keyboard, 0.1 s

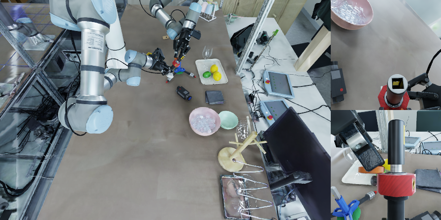R 34 783 891, 76 57 30, 29 11 -95, 27. L 80 708 927, -34 71 -61, -76 -59 -27, 33. Camera 1009, 0 82 58, 100 0 0

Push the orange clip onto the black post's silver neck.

R> x27 L> d1 s1 x33
